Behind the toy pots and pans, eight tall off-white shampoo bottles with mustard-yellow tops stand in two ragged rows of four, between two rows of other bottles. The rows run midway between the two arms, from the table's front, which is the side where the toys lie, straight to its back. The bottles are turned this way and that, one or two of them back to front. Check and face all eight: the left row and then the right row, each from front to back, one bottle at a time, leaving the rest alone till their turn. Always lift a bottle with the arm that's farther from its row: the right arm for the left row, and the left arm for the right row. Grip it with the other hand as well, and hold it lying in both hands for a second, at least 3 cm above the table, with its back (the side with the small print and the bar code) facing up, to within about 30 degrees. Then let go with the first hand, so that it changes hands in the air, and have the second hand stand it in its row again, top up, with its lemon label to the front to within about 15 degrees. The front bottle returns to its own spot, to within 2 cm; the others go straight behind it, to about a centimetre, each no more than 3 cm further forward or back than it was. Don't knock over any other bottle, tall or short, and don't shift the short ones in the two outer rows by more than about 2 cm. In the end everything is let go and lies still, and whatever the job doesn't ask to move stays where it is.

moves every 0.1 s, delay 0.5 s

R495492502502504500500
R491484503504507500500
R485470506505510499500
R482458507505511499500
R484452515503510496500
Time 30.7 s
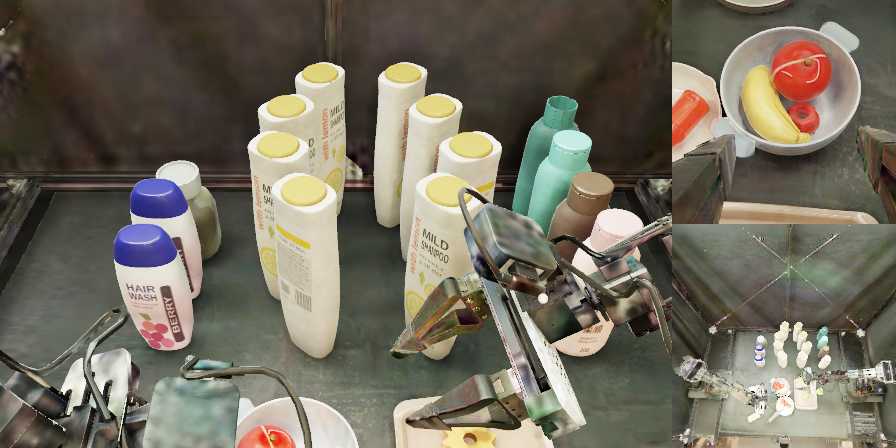C542 R511607323415553492489497599053 L469617301535593508496493600052

R487448520500510494500
R492448528496509492500
R496448537495508491500
R500457540494506492500
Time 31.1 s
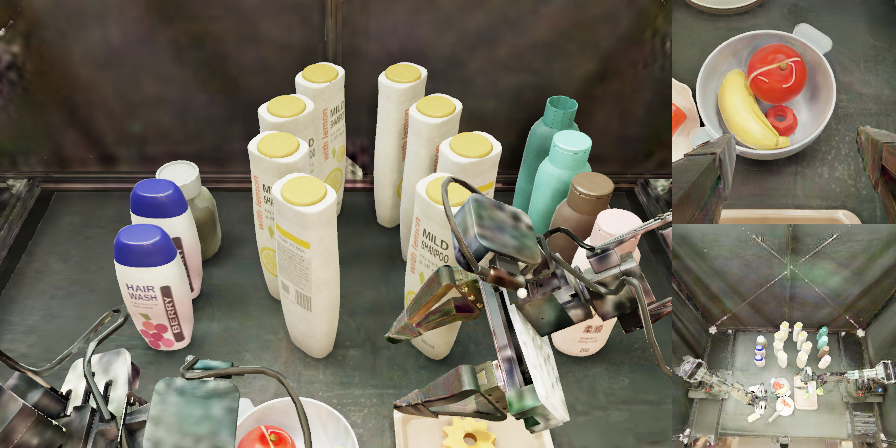C542 R508602326418556506500490599053 L469617301535593508496493600052

R504467540493504493500
R504476533494502494500
R506481532495502495500
R506485530496501496500
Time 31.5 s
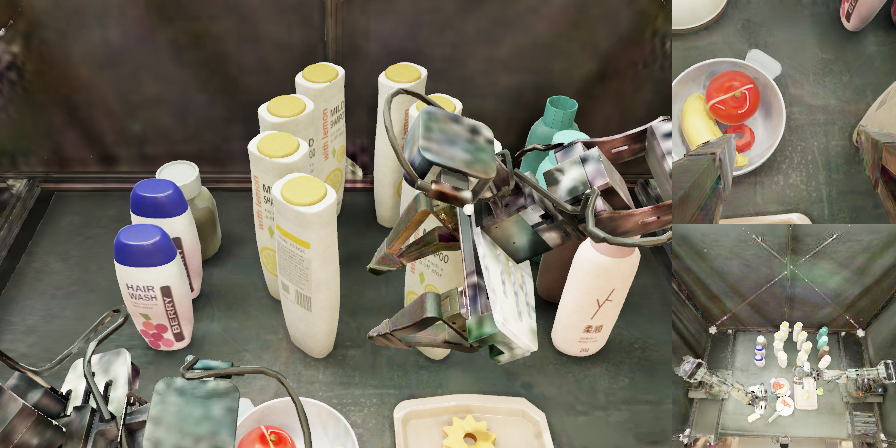C542 R506588334426566514507488599053 L469617301535593508496493600052

R507488528496501497500
R505489523497501498500
R504490519497500499500
R503492515
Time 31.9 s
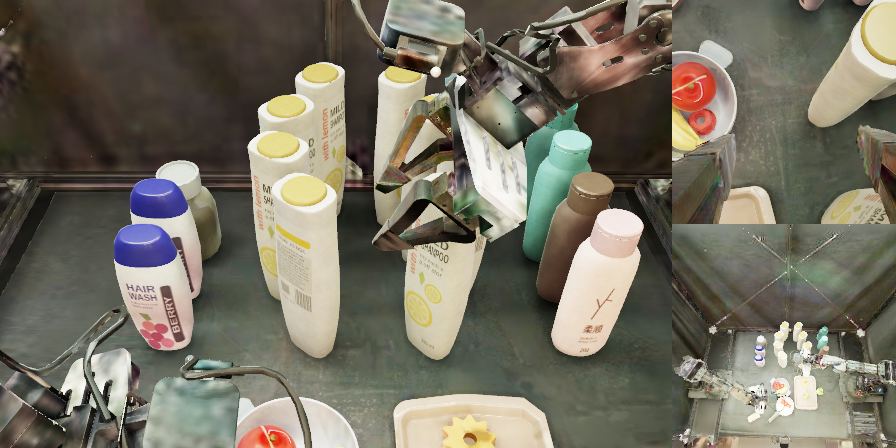C542 R508581347434574511510494599053 L469617301535593508496493600052

R503493513499500500500
R502492512
R501492510499500500500
R501492510
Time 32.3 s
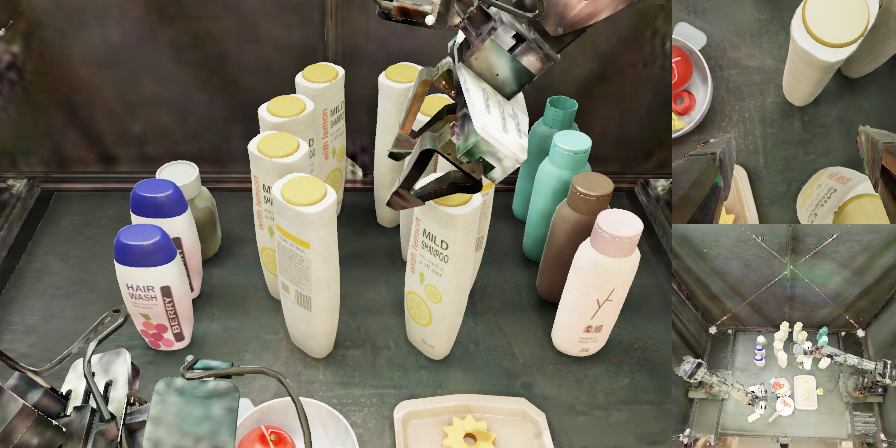C542 R511580355439579508510498600053 L469617301535593508496493600052

R501492511
R501492510500500501500
R500492507
R499492504
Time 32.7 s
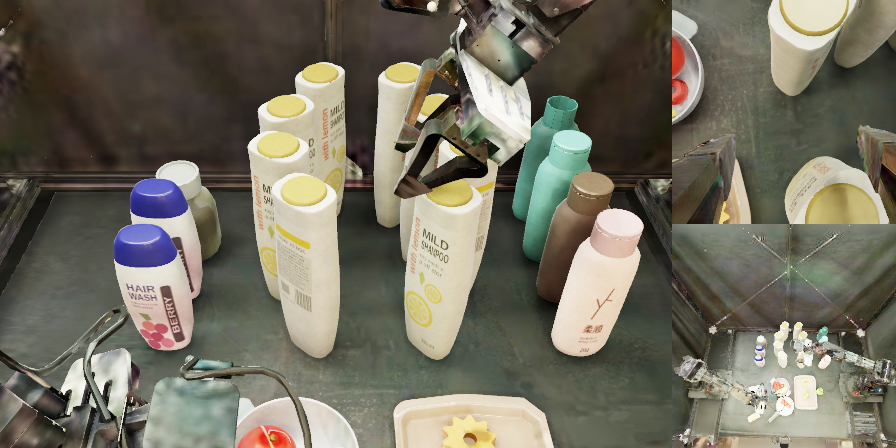C542 R512580357440580506510500600053 L469617301535593508496493600052

R498492503
R497491502
R497491502
R497491502
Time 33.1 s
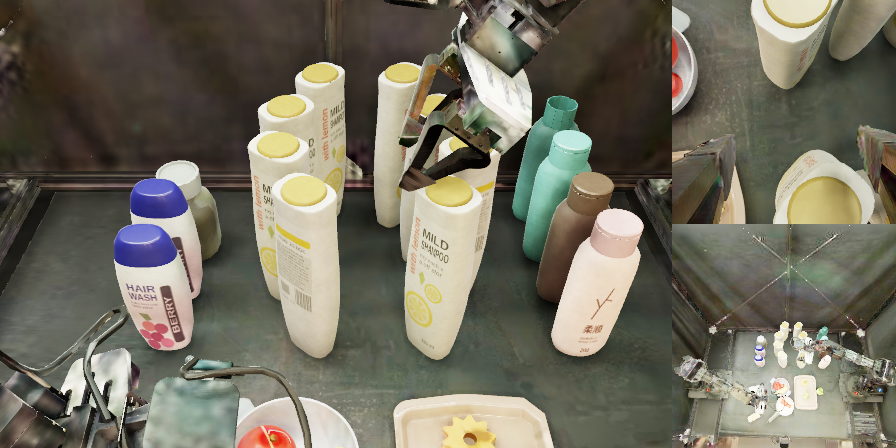C542 R514581360442581505510501600053 L469617301535593508496493600052

R498493502
R499496502
R500497502
hold
hold
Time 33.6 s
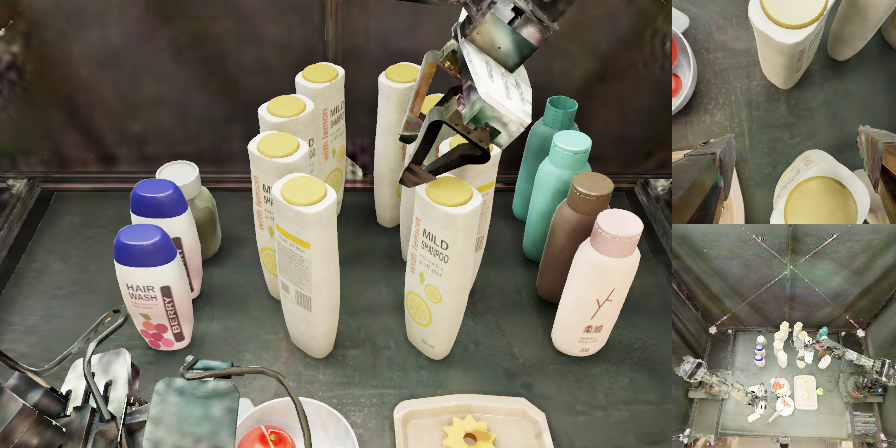C542 R513580360441581505509501600053 L469617301535593508496493600052

hold
hold
R490511501 L500493502502500499500
R480522503 L501486505504500498500
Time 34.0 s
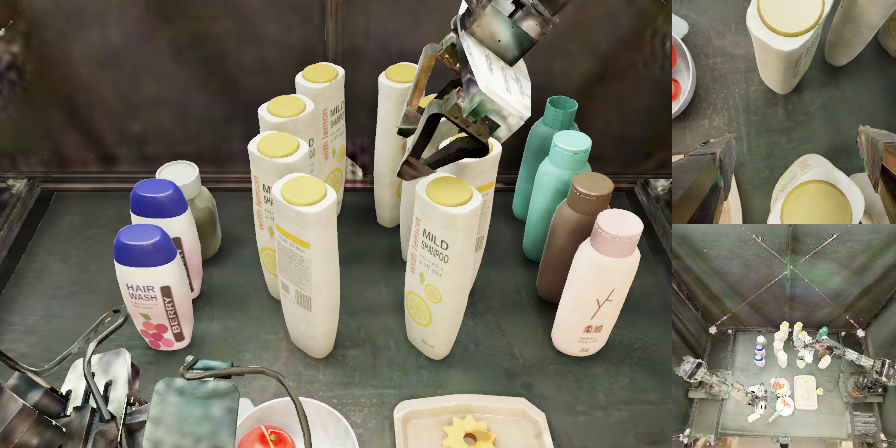C542 R513579361441580505510501600053 L469617301535593508496493600052

R479523502 L502484504503500497500
R476526500 L503479505505501496500
R473528498 L504475506508501495500
R479521497 L504479504506501496500
R478518497 L504478506508501495500
R475518498 L505476510511500495500
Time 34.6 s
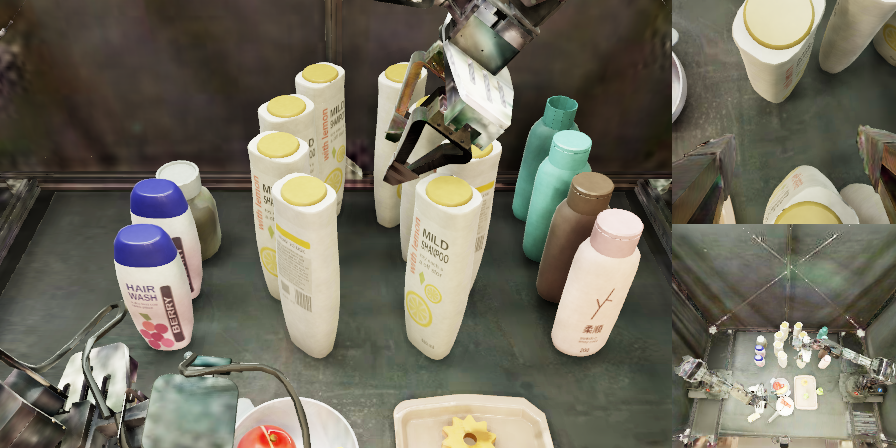C542 R509583363440580506511500599053 L469616303535593512496489599052

R475516498 L505472512514500495500
R477512497 L506472514515501495500
R482506496 L505473515516500494500
R485503496 L506473516517500494500
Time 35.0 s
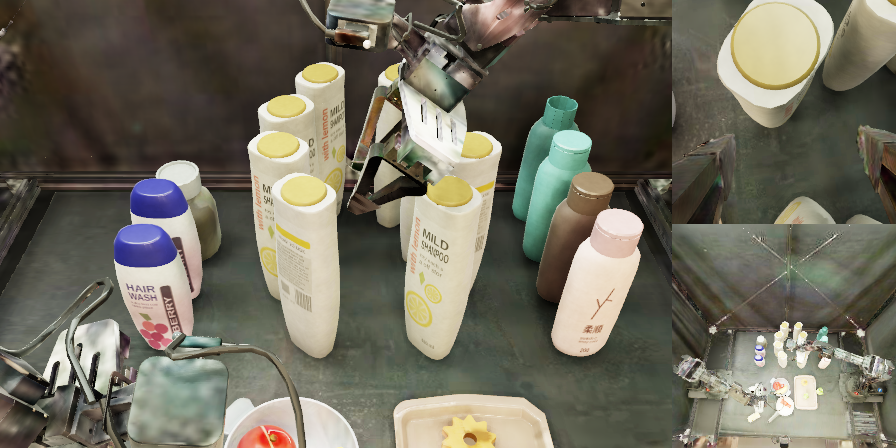C542 R502591364441580506511501599053 L469611306537591520496480598052

R491501496 L505474516518500494500
R495500496 L505475516519500495500
R497499495 L505475516519500495500
R498499496 L506476516519499495500
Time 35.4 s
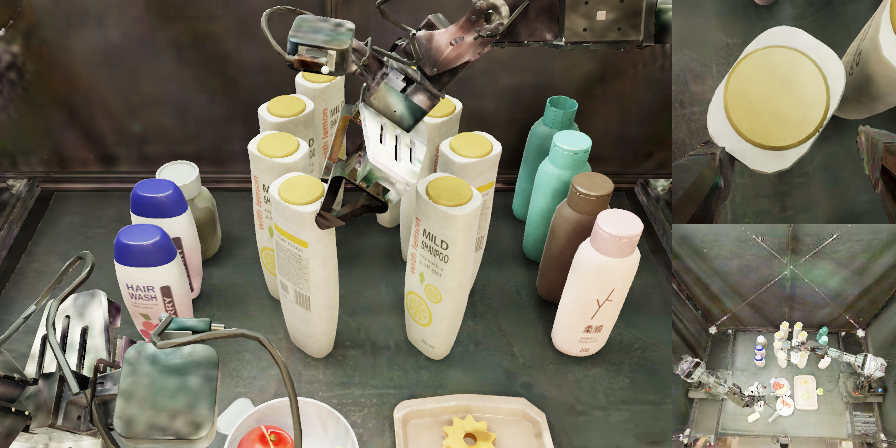C542 R494596365441580506510500599053 L470605312541584536496463593052

R498500496 L506476516519499495500
R498500496 L506476515520499495500
R498500496500500501460 L506477515520499495500
R499500497500500500460 L505477514519499495500
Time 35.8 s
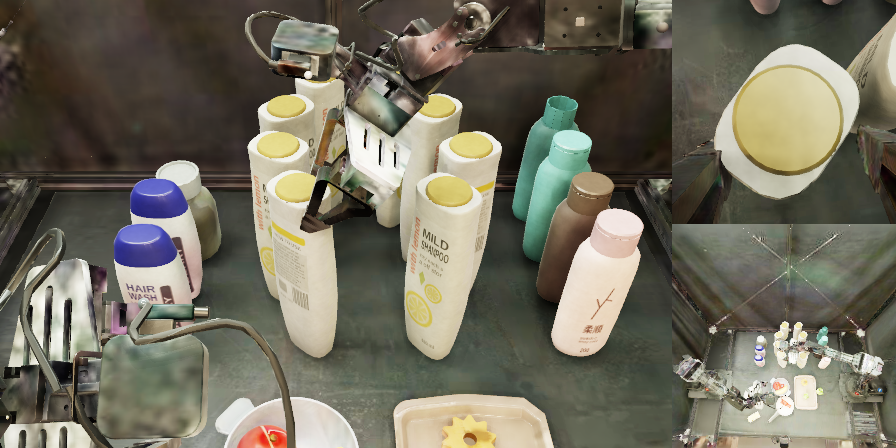C542 R493597365441580506510500600053 L471597318544572553494443582052

R500500499500500500460 L504478515519499496500
R501500499500500500460 L503479515520499496500
R500501499500500500460 L503480514520499496500
L502480514520499496500
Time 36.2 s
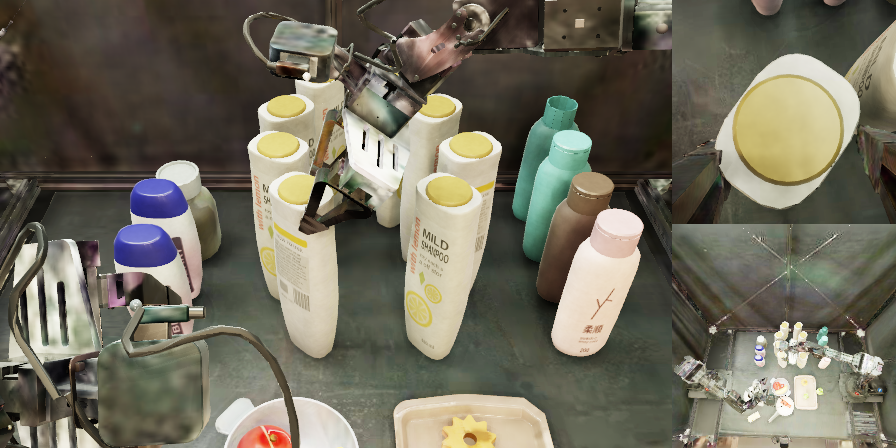C542 R492596364440580506510500600044 L472591324546556569492426566052

R502497499500504500490 L502480513519499496500
R504495499500509500490 L502481512519499496500
R506493498500514501490 L501482512518499496500
R508492497501517501490 L501483513517499496500
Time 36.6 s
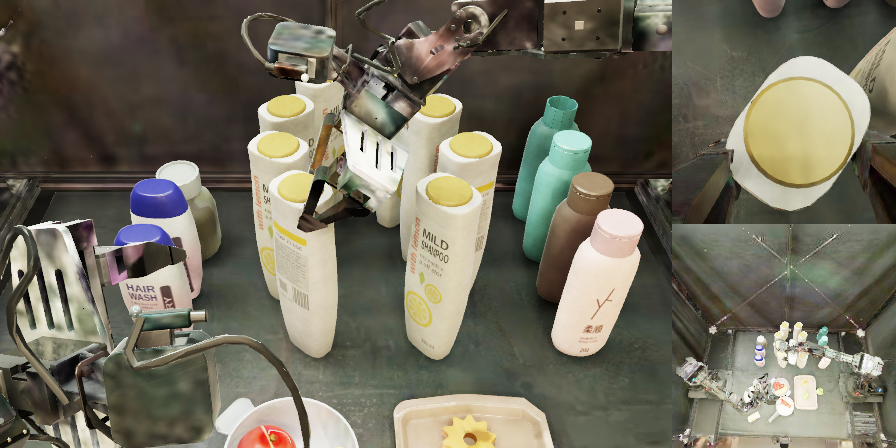C542 R492596364440580506510500600044 L474584330547538580488413548052

R506492497502512501490 L501487509512499497500
R506492498502511501490 L500489508510499497500
R506493499502513501490 L500489507510499497500
R505492499502511501490 L500490507509499497500
